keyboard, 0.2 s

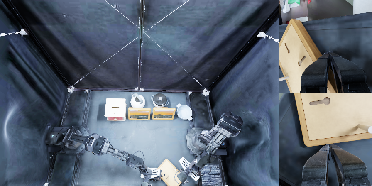R 323 1213 3, -26 94 -20, -61 0 79, 0. L 160 1222 -41, 60 67 -43, -76 64 -7, 0. Camera 1235, 2 89 45, 100 -2 0

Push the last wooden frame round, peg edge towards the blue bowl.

R> a1 s16 e3 L> a1 f1 w13 q2
